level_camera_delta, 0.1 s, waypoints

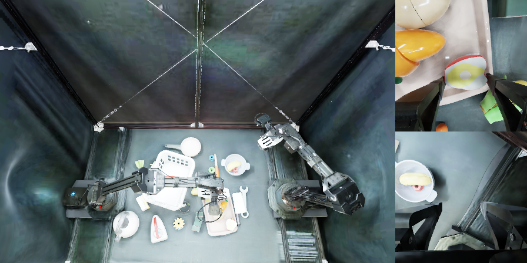R 360 1045 457, -7 99 13, 86 -1 51, 54. L 91 1223 236, -10 99 -12, -99 -10 2, 53. Camera 1247, 2 89 45, 100 -2 0

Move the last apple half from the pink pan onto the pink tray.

R500500500500499500501 L500499502500499499507
